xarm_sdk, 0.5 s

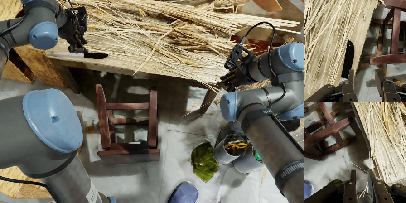R 599 -123 156, 13 41 -90, 96 -29 1, 19. L 646 413 139, 10 -25 -96, -95 -32 -1, 34. Camera 136 35 1010, 36 8 -93, 21 -98 0
right.set_servo_cartesian([599.3, -122.7, 155.8, 179.6, -25.4, 73.1])
right.set_gripper_position(189)
left.set_servo_cartesian([646.0, 412.9, 138.8, -179.2, -15.8, -71.8])
left.set_gripper_position(328)

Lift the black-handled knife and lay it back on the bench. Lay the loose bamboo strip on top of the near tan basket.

right.set_servo_cartesian([663.3, -53.9, 64.7, 180.2, -25.0, 90.4])
right.set_gripper_position(191)
left.set_servo_cartesian([686.8, 417.2, 70.9, -180.1, -15.1, -78.6])
left.set_gripper_position(335)
